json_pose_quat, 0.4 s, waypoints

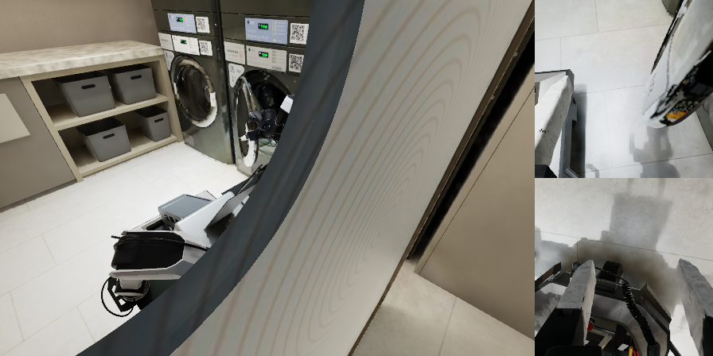R 270 -106 458, 23 22 -95, 14 -97 -19, 60. L -331 434 604, -88 10 -47, 12 99 -1, 101. Camera 537 -355 1182, -56 59 -59, 72 69 0
{"right": {"position": [0.270, -0.106, 0.458], "rotation": [0.104, -0.985, -0.059, -0.125], "gripper": 0.060}, "left": {"position": [-0.331, 0.434, 0.604], "rotation": [0.516, -0.051, -0.855, -0.028], "gripper": 0.101}}

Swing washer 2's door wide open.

{"right": {"position": [0.269, -0.106, 0.458]}, "left": {"position": [-0.352, 0.393, 0.627], "rotation": [0.526, 0.021, -0.850, 0.018], "gripper": 0.100}}
